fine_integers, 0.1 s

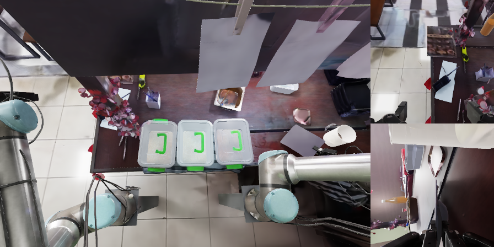R 263 -692 62, 72 62 -32, -26 -18 -95, 11. L 366 557 523, 46 -1 -89, 0 -100 1, 88. Camera 47 20 1094, 35 0 -94, -2 -100 0
26309,-69236,6236,-17418,8350,-5508,1083,36550,55704,52298,30434,55,7404,8755

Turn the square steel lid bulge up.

25818,-67292,11458,-17528,10844,-4185,0,36551,55704,52302,30434,55,7405,8760
